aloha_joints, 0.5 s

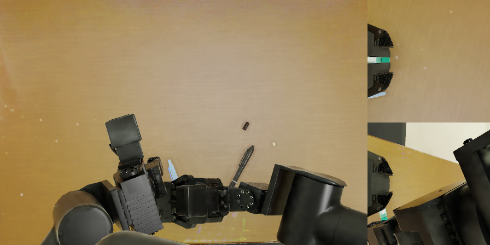R joints -17 -39 73 -102 -9 12 22, 196 75 20, 0 80 -59, 100 2 2, 0. L joints 13 15 -28 -115 71 41 76, 265 87 18, 30 8 -95, 27 -96 0, 9. Camera 168 3 1019, 18 0 -98, -2 -100 0
[0.220, 0.256, -0.491, -2.008, 1.235, 0.714, 1.318, 0.11, -0.291, -0.681, 1.276, -1.785, -0.149, 0.208, 0.380, 0.00]

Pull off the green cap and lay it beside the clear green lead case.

[0.164, 0.287, -0.506, -1.999, 1.308, 0.697, 1.358, 0.00, -0.286, -0.686, 1.281, -1.775, -0.145, 0.223, 0.376, 0.00]
